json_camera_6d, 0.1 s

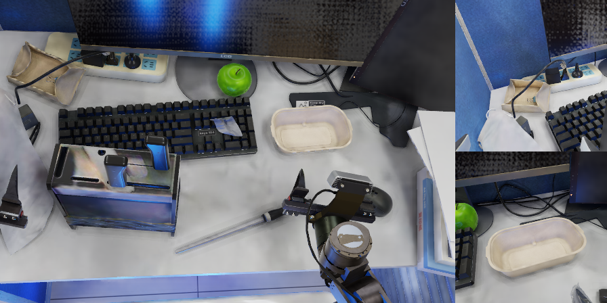R 180 51 797, 1 -76 65, 96 18 20, 83. L -372 22 644, 9 -83 55, 93 27 25, 79. Camera 870, 12 -42 -90
{"right": {"position": [0.180, 0.051, 0.797], "rotation": [0.272, -0.622, -0.734, 0.962, 0.183, 0.201], "gripper": 0.083}, "left": {"position": [-0.372, 0.022, 0.644], "rotation": [0.359, -0.488, -0.796, 0.929, 0.269, 0.254], "gripper": 0.079}}

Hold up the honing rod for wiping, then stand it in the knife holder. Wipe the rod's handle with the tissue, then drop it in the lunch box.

{"right": {"position": [0.175, 0.040, 0.798], "rotation": [0.370, -0.627, -0.685, 0.927, 0.298, 0.228], "gripper": 0.082}, "left": {"position": [-0.355, 0.004, 0.626], "rotation": [0.437, -0.485, -0.757, 0.885, 0.383, 0.265], "gripper": 0.073}}
